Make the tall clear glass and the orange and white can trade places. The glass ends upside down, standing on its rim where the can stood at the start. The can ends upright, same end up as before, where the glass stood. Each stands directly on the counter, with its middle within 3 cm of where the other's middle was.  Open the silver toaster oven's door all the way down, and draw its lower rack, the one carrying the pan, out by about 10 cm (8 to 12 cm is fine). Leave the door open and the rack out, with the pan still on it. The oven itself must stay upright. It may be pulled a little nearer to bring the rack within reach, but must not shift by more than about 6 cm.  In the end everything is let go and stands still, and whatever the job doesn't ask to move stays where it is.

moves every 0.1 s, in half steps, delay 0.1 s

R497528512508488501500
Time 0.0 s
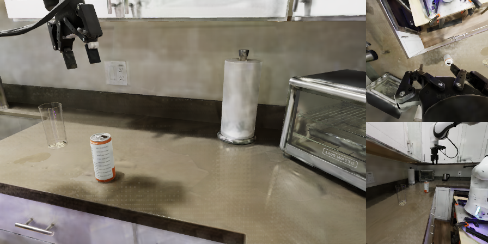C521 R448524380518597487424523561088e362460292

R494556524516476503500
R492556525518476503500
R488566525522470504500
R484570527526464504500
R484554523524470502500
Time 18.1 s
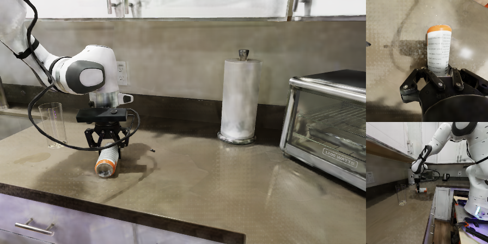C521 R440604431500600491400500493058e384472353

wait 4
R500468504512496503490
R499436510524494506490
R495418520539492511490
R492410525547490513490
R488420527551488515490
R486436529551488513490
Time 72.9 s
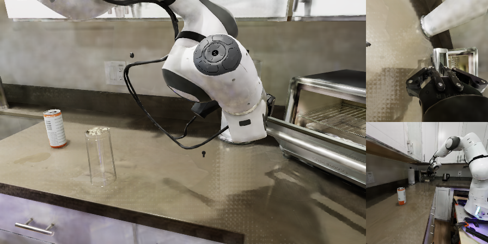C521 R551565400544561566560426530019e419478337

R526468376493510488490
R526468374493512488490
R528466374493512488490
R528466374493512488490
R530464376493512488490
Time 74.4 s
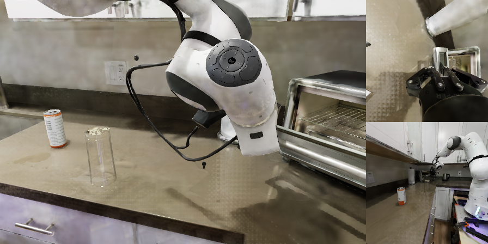C521 R549567391538562569558426534019e420477333

hold
R510486477
R517476457
R517476455
R524468438
R529462426498506496490
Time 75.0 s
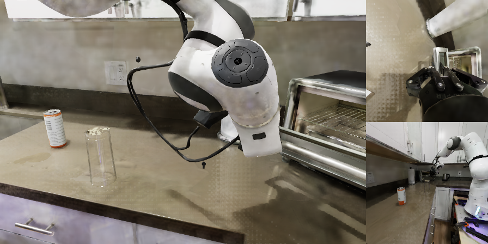C521 R549567391536562570559427535019e420477333

R532456416498506494490
R534456409497508490490
R534454404495512488490
R536454403495514486490
R535454399495516484490
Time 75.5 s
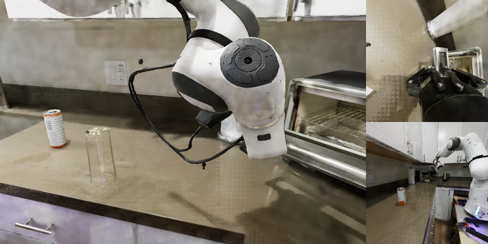C521 R549567390533562571560428536019e421477333

R535454395493516482490
R535454389493518480490
R534454383493520478490
R536454381492520476490
R536454387493520478490
R535452395493520478490
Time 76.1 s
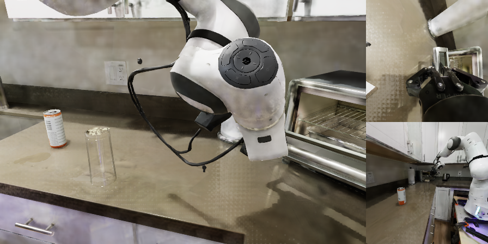C521 R549567387534563570559428536019e420477332

R535452401495520480490
R536452405495520480490
R536452405495520480490
R536450407495518480490
R536450407495518480490
R536450407495518480490
R523466430495520480490
R511480453495520480490
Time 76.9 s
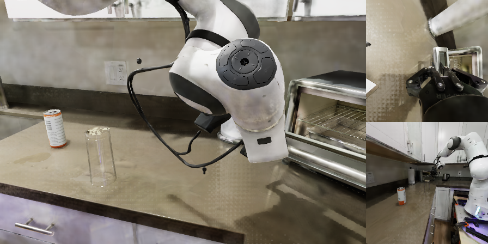C521 R549567386535563570558427536019e420476332

R509484457495520482490
R498500474495520484490
R485514491497518486490
R475536486497516488490
R467556482499516490490
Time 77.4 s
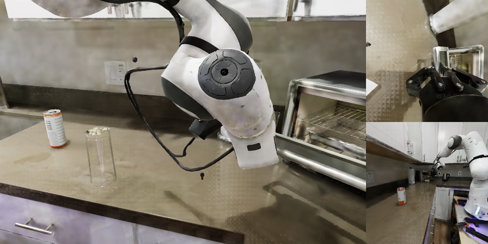C521 R547571385541562567556425535020e419476333

R473544486500512494490
R471556484500512496490
R471564484500510498490
R477548488500510498490
R477554490500510498490
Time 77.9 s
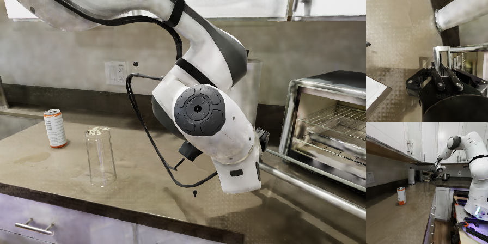C521 R543582382544561565556424533020e419477334

R481550491500510498490
R481548491502508496490
R485534493500508498490
R488528495500508498490
R490522497502506498490
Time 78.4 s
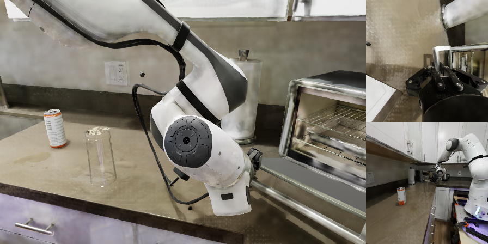C521 R541593381545562564557424532020e422480336

R490520497502506498490
R490518497502506498490
R490516497502506498490
R492514497502506498490
R492514497502506498490
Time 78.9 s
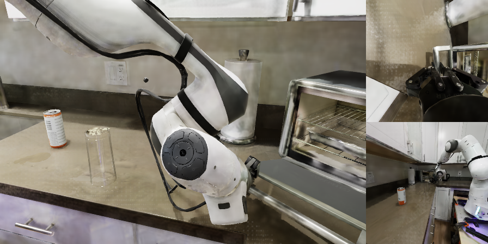C521 R540597381546562564557424532020e424482337

R490514497504506498490
R492508497504506498490
R492502497504506498490
R492498497
R492494497
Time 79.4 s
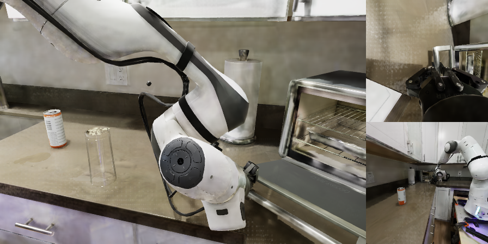C521 R540600381547562563557424532020e425483338

R492492497
R492490499
R492490499
R492488497
R492486497
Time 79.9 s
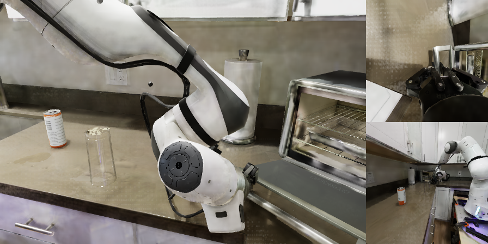C521 R540601381548561563557424531020e425483337

R492486497
R492486497502504500514
R492486497502504500512
R490484497502502500512
R492484499500500500506
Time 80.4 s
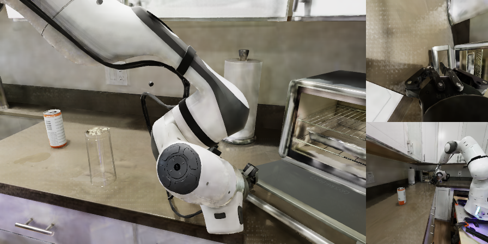C521 R540601380548561563558424529029e425483337

R483466487
R476452476
R474430468498498496500
R473416464498498494500
R480404473497498490500
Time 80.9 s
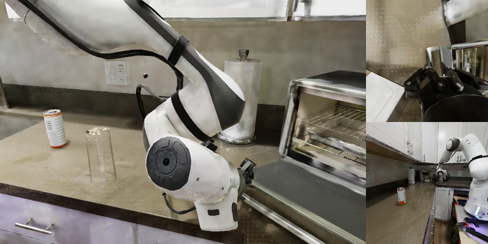C521 R537592377550558564557422526032e420478333

R487398483495500488500
R511422507493500486500
R534448526491500485500
R542478535491498487500
R563502546489500487500
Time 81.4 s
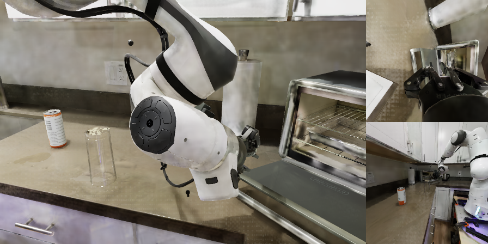C521 R539574377555552565551417523032e413471329

R580516551489502487500
R594526556489502485500
R583536546489502487500
R587538548487502487500
R592538552487502487500
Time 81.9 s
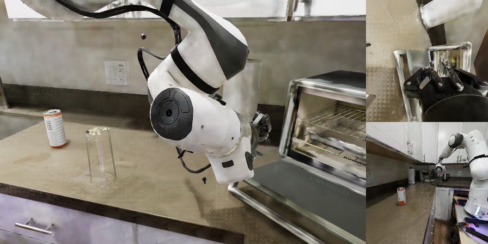C521 R550570386560546565545413521032e418476333

R600532559489502485500
R584532550489502487500
R586536552489504487500
R588538556487504485500
R592538560489504485500
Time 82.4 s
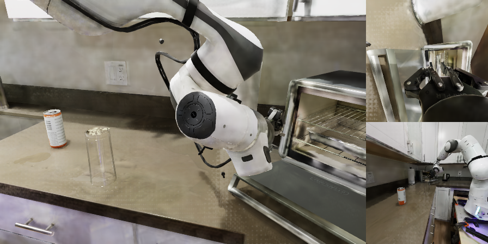C521 R562569394564541565539410519032e425484339

R580540553487502487500
R574548549487502487500
R565552544487502489500
R559552540487502489500
R551550537487502491500
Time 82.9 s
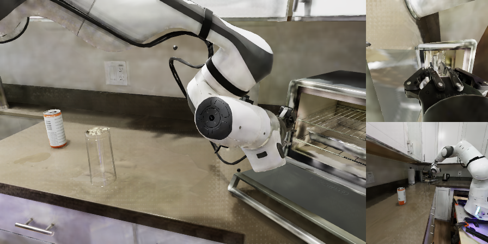C521 R572571402567538564535408518032e431493344

R544548533487500491500
R538544529487500493500
R534542526487500493500
R532542522487502493500
R530542522489502493500
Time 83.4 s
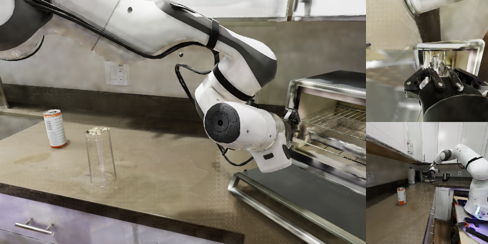C521 R576573405568536564533407518032e434499346

R530542522490502495500
R523540518488500495500
R519538515488500495500
R515536513488500495500
R513536511488500497500
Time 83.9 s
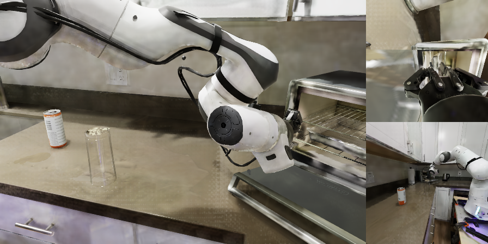C521 R579574407569535564531407518032e435502347

R511534509488500497500
R511534509488500497500
R509532511490500497500
R505526512492498499500
R503516508
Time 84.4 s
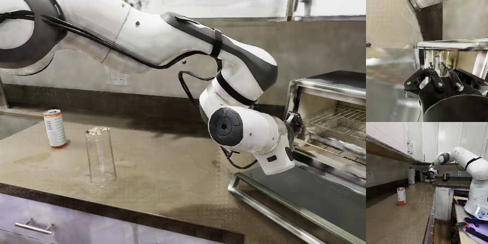C521 R580577408569537562531407521032e436505348

R502506500
R502498496
R500494494
R498496496
R496498498
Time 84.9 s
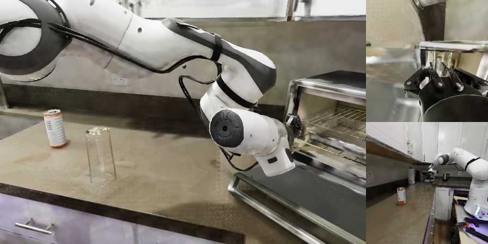C521 R581578408569537562530407523032e436507350

R496498498
R496498498
R496498498
R496498498
R496498498
R496498498
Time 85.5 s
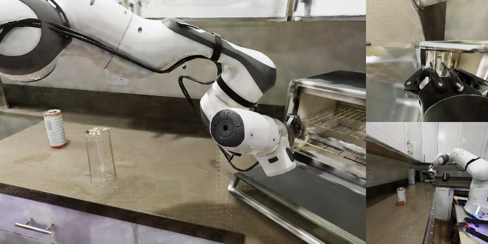C521 R581578408569538562530407523032e436507350

R496498500
R494498500
R494498502
R494498500
hold
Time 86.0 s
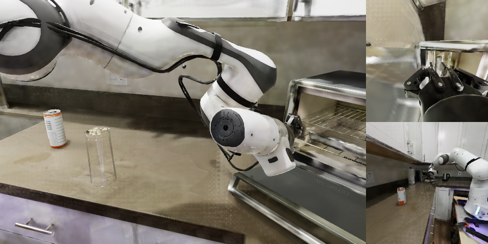C521 R580578408569538562530407523032e436507349

hold
hold
hold
hold
hold
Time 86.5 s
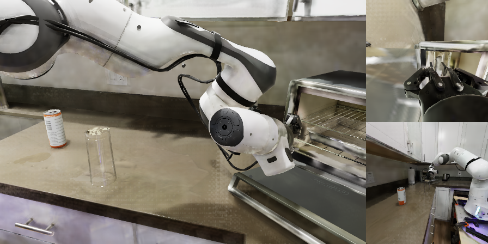C521 R580578408569538562531408523032e436507349

R519510519
R534516534
R541518537
R551524539
R552528535
R552528533
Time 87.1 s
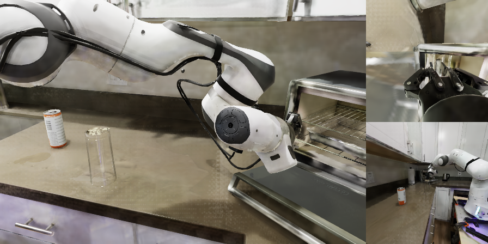C521 R582579412567538563531408523032e438511350

R546524527500504496500
R542522525500504496500
R538518522500504496500
R536516522500504496500
R534516522500504496500
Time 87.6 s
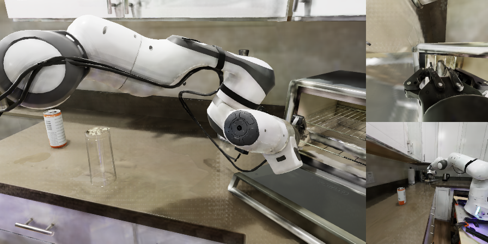C521 R587581415567538563531408523032e441520351

R532516524500504496500
R528518524
R523516520
R517514517
R513510515
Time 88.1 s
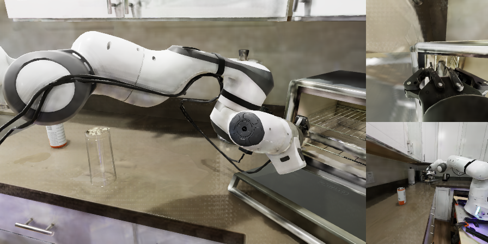C521 R590583417567538563531408523032e442527351

R511508513
R509508513
R509508511
R507508514
R503502516
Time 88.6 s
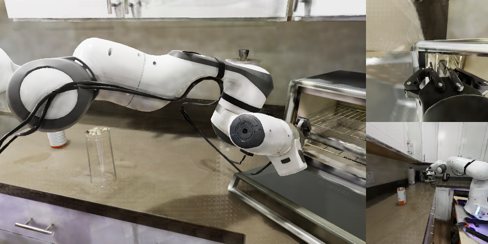C521 R591584417568538562531408522032e443530351

R501492518
R501486514
R500486506
R502492500
R502498496
